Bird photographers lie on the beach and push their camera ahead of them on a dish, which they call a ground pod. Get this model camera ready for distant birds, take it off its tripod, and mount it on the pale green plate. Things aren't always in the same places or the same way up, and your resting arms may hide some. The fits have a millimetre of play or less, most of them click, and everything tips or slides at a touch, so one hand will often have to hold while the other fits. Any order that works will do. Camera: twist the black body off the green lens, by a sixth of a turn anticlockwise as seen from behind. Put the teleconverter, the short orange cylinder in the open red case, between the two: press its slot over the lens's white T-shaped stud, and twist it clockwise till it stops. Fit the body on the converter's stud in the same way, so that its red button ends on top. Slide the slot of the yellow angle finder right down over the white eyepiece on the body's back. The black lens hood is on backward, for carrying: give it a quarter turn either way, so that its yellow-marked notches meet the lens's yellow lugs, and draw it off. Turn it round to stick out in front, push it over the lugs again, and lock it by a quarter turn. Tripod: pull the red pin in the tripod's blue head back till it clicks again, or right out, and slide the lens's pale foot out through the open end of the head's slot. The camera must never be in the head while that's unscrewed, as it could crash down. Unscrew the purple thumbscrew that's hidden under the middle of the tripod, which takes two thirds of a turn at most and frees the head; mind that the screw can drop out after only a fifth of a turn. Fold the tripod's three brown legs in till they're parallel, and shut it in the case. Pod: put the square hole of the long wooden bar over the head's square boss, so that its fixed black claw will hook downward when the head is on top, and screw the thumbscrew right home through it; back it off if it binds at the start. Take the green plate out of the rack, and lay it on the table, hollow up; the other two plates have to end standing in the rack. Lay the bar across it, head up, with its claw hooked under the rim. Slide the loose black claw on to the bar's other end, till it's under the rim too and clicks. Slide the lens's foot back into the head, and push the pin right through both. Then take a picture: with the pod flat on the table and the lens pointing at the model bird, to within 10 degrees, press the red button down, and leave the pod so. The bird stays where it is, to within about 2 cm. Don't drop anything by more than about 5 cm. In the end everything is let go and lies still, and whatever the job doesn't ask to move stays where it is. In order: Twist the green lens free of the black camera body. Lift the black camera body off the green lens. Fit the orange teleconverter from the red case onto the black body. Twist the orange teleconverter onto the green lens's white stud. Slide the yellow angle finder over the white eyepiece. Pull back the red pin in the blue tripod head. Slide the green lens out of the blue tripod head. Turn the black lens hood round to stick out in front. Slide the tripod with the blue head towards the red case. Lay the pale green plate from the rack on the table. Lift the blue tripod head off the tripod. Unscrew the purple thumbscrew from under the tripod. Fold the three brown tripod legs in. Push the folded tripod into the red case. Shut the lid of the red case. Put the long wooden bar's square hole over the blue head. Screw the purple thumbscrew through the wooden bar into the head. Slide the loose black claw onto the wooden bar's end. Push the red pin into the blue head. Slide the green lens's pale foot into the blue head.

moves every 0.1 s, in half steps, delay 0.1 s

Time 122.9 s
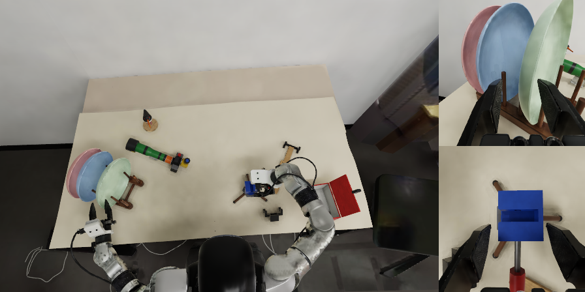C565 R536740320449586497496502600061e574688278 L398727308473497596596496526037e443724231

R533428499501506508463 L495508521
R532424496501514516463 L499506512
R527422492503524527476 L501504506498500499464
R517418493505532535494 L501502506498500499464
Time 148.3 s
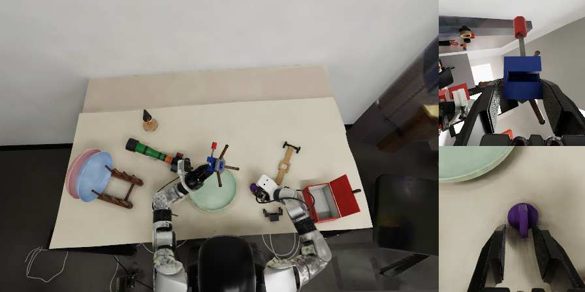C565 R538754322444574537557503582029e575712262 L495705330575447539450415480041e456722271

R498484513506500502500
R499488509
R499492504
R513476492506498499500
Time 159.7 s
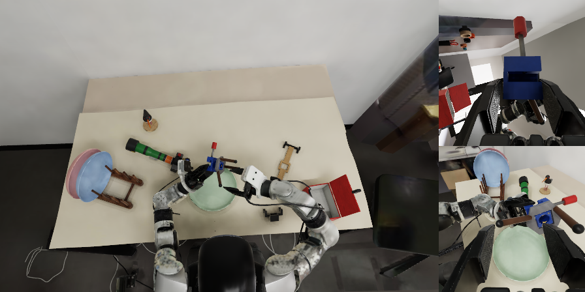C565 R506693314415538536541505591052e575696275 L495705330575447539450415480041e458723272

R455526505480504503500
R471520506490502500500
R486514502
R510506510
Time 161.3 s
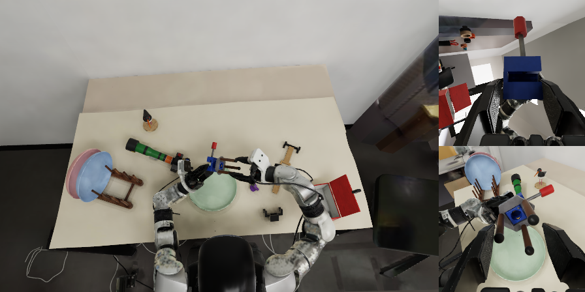C565 R512696325415539535543514589052e575694276 L495705330575447539451415480041e458723272

R545480475
R545478475504504512518
R522482479506506526518
R494486488512512545510 L491490506503494495490
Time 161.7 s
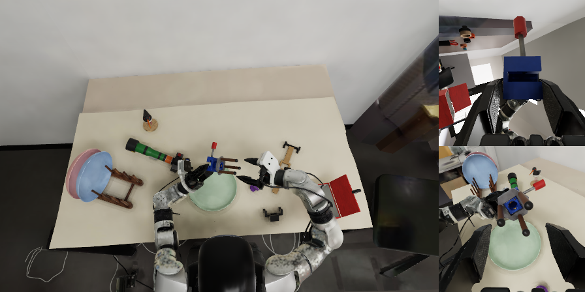C565 R520695322414535538546517587069e577697270 L495705330575447539450415480041e458723272

R480484498517518556500 L483482510506490487490
R473486500517520559500 L477474515509486484490
R476484503519522555500 L474474519509484484490
R475490504519524555500 L474478519509484484490
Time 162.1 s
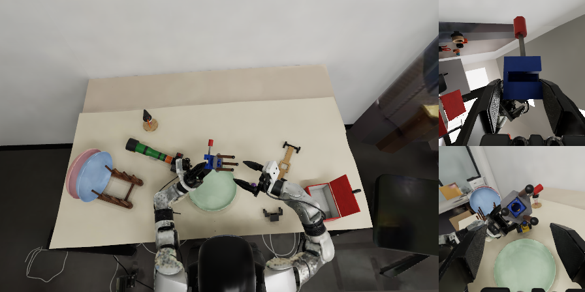C565 R516695322413502550548528583070e573712262 L493701332568439541445421473041e459723272

R474496506518524557500 L473478518509484484490
R464494509518524557500 L474478519508486486490
R459496510518524557500 L474478519508486486490
R466498503512514535500 L484488513504490491490
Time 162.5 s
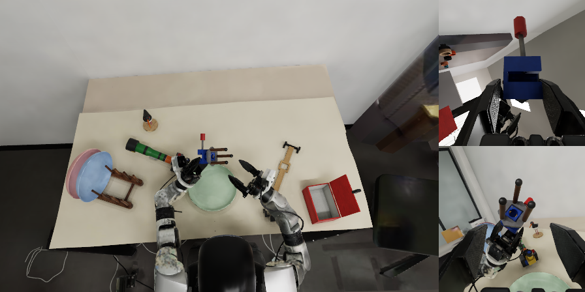C565 R512694325430466562549540577070e562725256 L488696335558430543440428464041e460722274

R476502495506504512500 L493498507502494497490
R483500490504496498500
R483502490 L502504501
R484500488 L502504501
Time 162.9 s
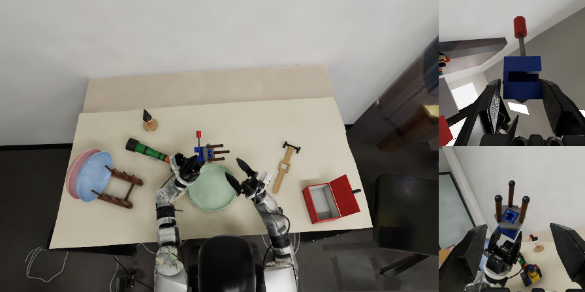C565 R511694326434461565551541576070e555728255 L487695336555428543440430461041e460721274

R482498487 L502504501
R485498490 L502504501
R492500494
R495500497
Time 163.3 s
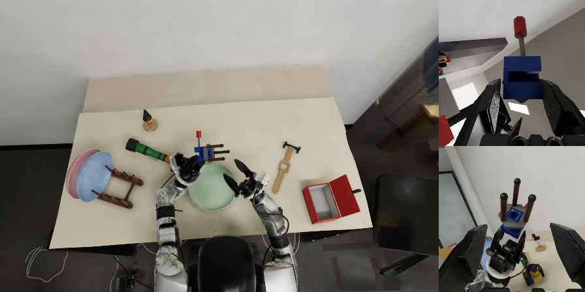C565 R509694324433461563549540577070e555729255 L487696336555429543440430461041e460721274

hold
hold
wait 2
R490496510494494501500
R481494521489486502500
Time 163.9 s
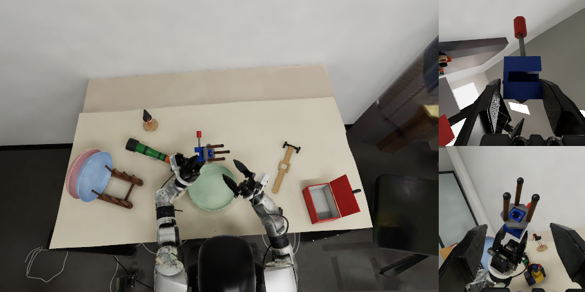C565 R508694324432461562549540578070e555728256 L487696336555429543440430461041e460721274

R467488533489488502500
R461486538492494501500
R461484538
R463490535
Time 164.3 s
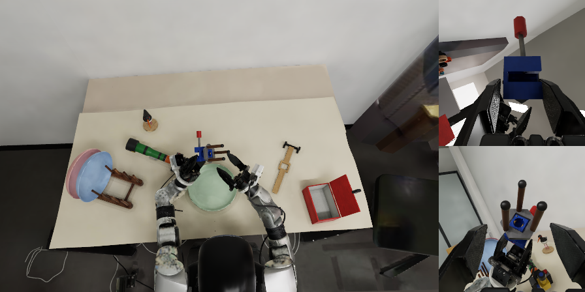C565 R502690330430461560543543579070e553727263 L487696336555429543440430461041e460721274

R478498524
R489502512
R497502505497500498460
R498500503498500499460
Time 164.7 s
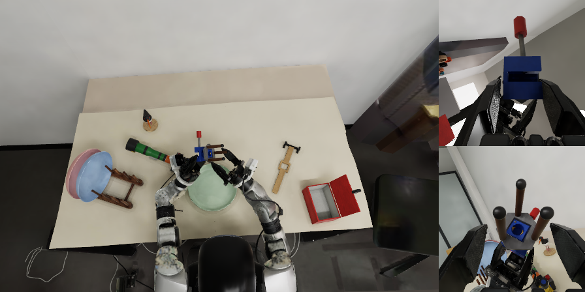C565 R499690333430463561544544578056e550726266 L487696336555429543440430461041e460721274

R497498500500500500460
R497498500500500500460
R497498500500500500460
R500498500500500500460
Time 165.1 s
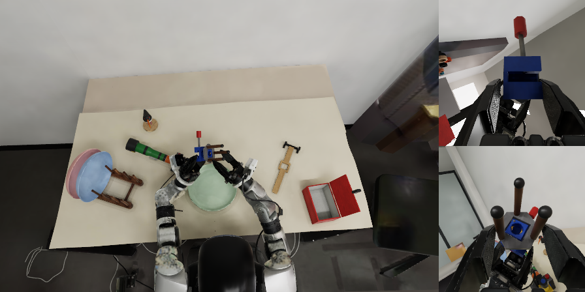C565 R499690333430463561544544578049e550726266 L487696336555429543440430461041e460721274

R510492497
R519486494
R544478487501498496490
R566472483501498491490
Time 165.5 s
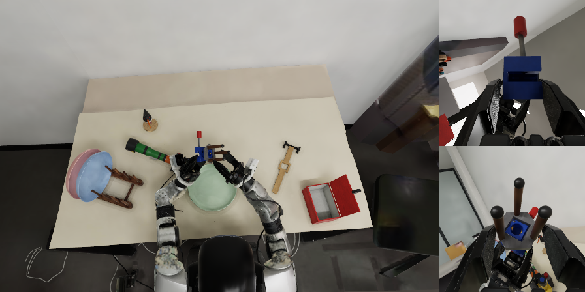C565 R502688332429464561545543578049e555724266 L487695336556429543440430461041e460721274

R591492476498496469490
R604510471498494452490
R616522467498492437490
R619524467497490434490
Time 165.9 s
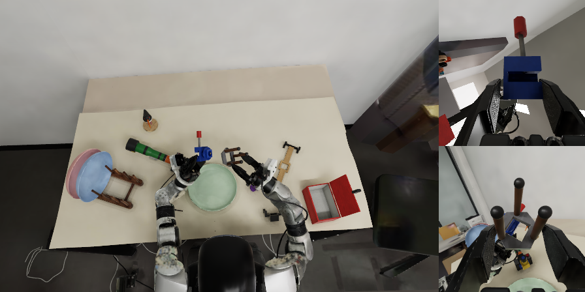C565 R519690328420487558553529580049e570715263 L487696336556429543440430461041e460721274

R627524470497492432490
R632524473499494433490
R638524475501496430490
R639524473501496430490
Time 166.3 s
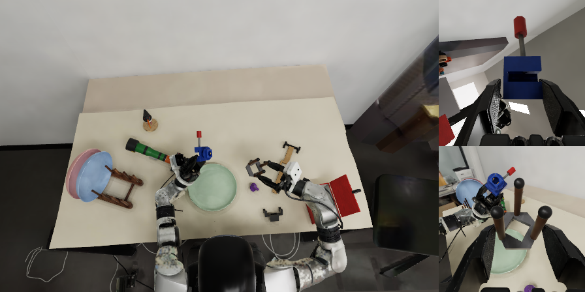C565 R540697321418525552555508583049e583699256 L487696336556429543440430461041e460721274

R641518475505496427490
R641518475505494427490
R642518476506494426490
R642518473506494423490
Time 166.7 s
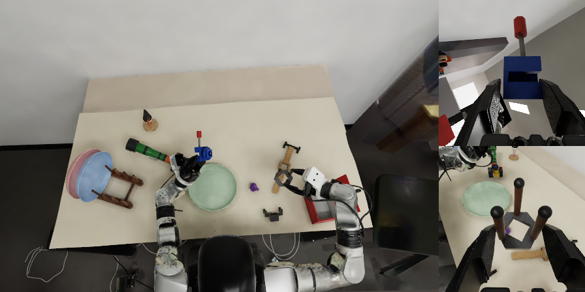C565 R562702316433557547548486586049e586688251 L487696336556429543440430461041e460721274

R642520473506494423490
R639520473504494422490
R627522477504494422490e499462487
R617526477502494421490e498466482
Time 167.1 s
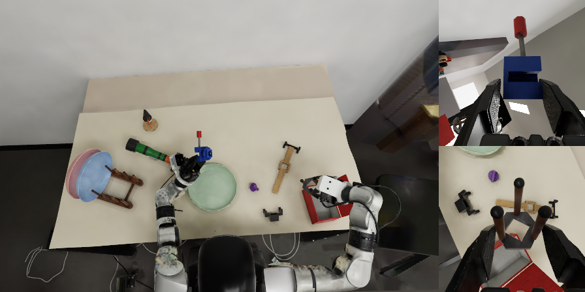C565 R585708311462582543533468589049e587684248 L487696336556429543440430461041e460721274

R591526489505492420490
R573526500507490421490
R549532507506490419490
R534538512505490420490
